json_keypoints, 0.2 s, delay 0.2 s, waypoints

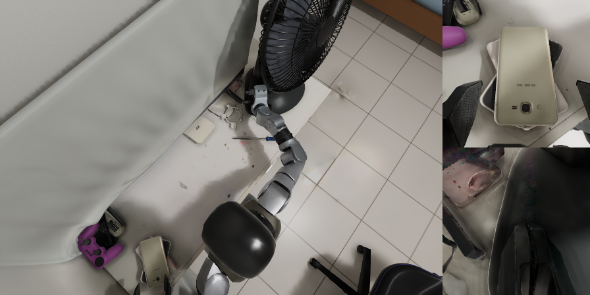R 296 -460 33, 64 -53 -56, -68 -73 -8, 0. L 113 288 107, 67 -42 -61, -53 -85 1, 82. Camera 86 -10 884, 18 -21 -96, -76 -65 0
{"right": {"points": [219.5, -397.3, 100.4, 302.7, -453.0, 33.5, 289.2, -467.7, 31.9]}, "left": {"points": [33.3, 338.6, 180.3, 86.8, 244.7, 107.5, 140.2, 331.1, 106.1]}}

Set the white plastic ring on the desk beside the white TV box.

{"right": {"points": [211.1, -400.4, 84.7, 285.0, -455.4, 7.2, 271.0, -469.7, 6.5]}, "left": {"points": [33.6, 338.5, 180.4, 86.9, 244.3, 107.6, 140.7, 331.2, 106.4]}}
